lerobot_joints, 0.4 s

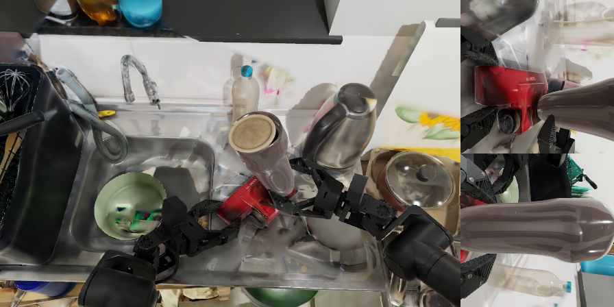R joints 1 -43 29 -87 -33 -21 25, 467 -150 104, 67 73 -13, 74 -67 3, 79. L joints -5 20 -28 -94 16 24 -35, 429 -39 22, 38 -83 -41, -83 -50 25, 66. Camera 160 30 820, 48 -11 -87, -23 -97 0
{"right_j1.pos": 0.9, "right_j2.pos": -42.9, "right_j3.pos": 29.0, "right_j4.pos": -87.2, "right_j5.pos": -32.9, "right_j6.pos": -21.2, "right_j7.pos": 24.7, "right_grip.pos": 83, "left_j1.pos": -5.0, "left_j2.pos": 20.3, "left_j3.pos": -27.6, "left_j4.pos": -94.3, "left_j5.pos": 15.6, "left_j6.pos": 24.0, "left_j7.pos": -34.7, "left_grip.pos": 70}

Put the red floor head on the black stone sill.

{"right_j1.pos": 0.8, "right_j2.pos": -41.7, "right_j3.pos": 29.0, "right_j4.pos": -85.3, "right_j5.pos": -32.7, "right_j6.pos": -23.6, "right_j7.pos": 25.6, "right_grip.pos": 40, "left_j1.pos": -5.0, "left_j2.pos": 20.4, "left_j3.pos": -27.6, "left_j4.pos": -94.2, "left_j5.pos": 15.6, "left_j6.pos": 23.7, "left_j7.pos": -34.8, "left_grip.pos": 26}
